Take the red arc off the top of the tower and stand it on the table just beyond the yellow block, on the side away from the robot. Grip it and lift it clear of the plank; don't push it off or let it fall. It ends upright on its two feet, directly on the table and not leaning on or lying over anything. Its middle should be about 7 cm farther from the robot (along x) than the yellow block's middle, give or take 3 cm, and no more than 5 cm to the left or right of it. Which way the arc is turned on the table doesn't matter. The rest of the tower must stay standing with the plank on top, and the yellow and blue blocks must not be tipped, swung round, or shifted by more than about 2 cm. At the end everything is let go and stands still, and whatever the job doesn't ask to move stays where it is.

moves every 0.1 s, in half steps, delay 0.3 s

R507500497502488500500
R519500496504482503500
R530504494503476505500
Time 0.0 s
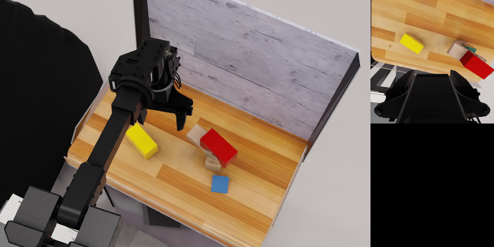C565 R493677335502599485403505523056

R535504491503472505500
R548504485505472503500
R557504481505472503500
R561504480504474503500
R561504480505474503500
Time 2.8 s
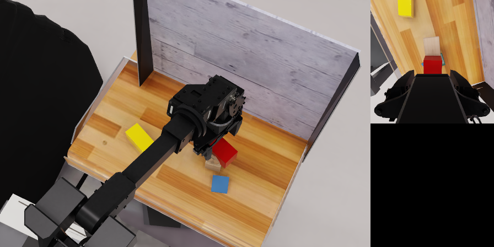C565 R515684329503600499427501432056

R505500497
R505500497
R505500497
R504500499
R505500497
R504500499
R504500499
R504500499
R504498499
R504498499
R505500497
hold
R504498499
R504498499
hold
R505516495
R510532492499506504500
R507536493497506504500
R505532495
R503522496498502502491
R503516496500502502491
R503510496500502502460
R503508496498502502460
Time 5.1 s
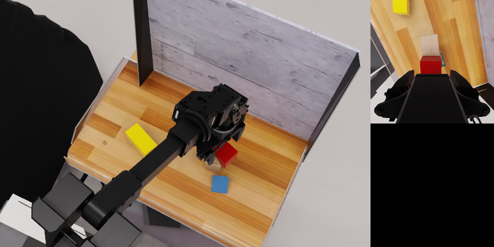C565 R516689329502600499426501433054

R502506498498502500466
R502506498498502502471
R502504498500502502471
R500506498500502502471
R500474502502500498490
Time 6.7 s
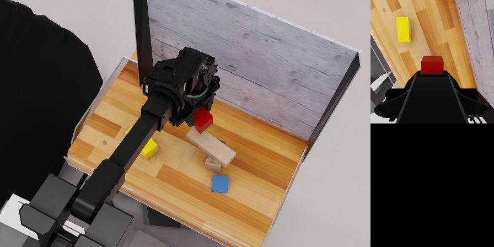C565 R505681341504600503425505434030

R462518539
R467530532496498501490
R468542538
R460554545
R469538531
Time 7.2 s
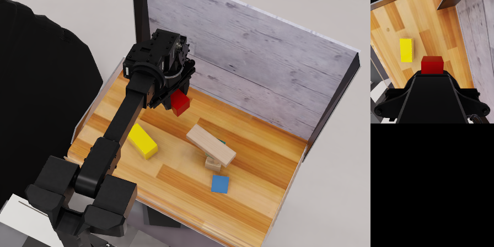C565 R496685350503600501425503434030

R478546516
R485560513498500502490
R486570511
R487570504
R490562500
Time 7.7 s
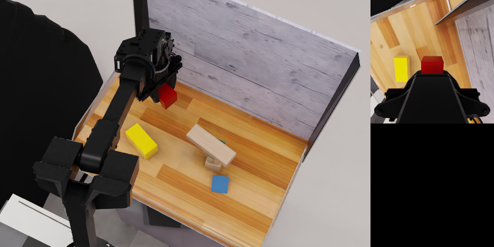C565 R491694358503600502425504434030

R490550498496500501490
R492532498
R492526498
R494526501
R494528499
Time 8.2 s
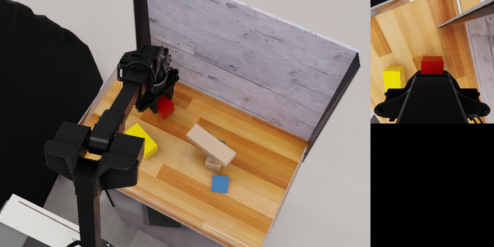C565 R489708359502600500426502433030

R495524497498498502490
R494518499
R494516499
R502508500500502500490
R506498501500504498490
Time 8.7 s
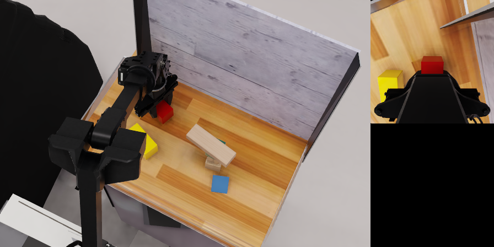C565 R489713359502600500426501433030

R504498501
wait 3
R500510498
R498520498498502502490
R499520496
R501516496
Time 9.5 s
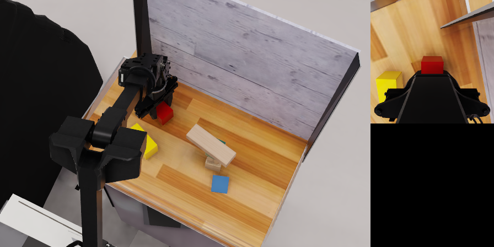C565 R489714359502600501426502433030

R500510498498500500517
R500508498498500500517
R500508498498500500515
R500506498
R500506500
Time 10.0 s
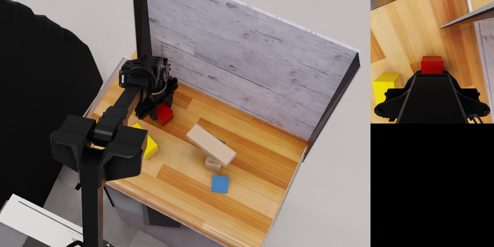C565 R489715359502600500426501433037

R498506498
R498506498
R502468502504500501500
R503432507508500500500
R498404498504500499510
R494388489500500500510
R497426495500500500506
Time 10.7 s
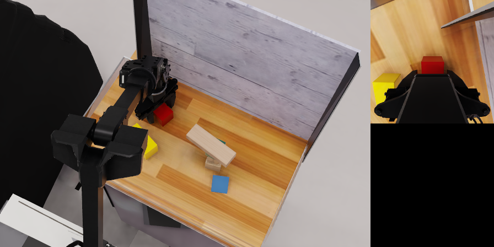C565 R488714359502600500426501433046

R500470502
R498494500
hold
hold
hold
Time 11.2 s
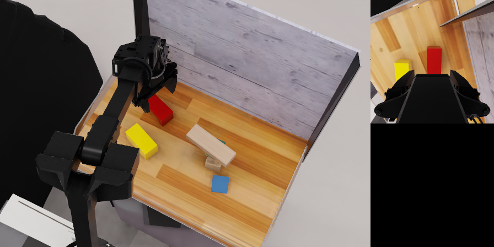C565 R489699357502600500425501434056

hold
hold
hold
hold
hold
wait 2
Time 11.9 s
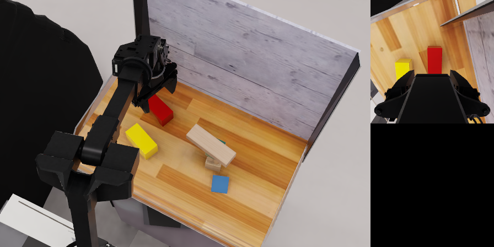C565 R489699357502600499425501434056

hold
hold
hold
hold
hold
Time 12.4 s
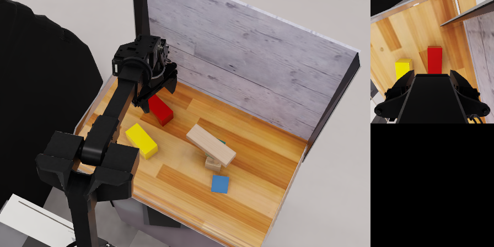C565 R489699357502600499425501434056

done
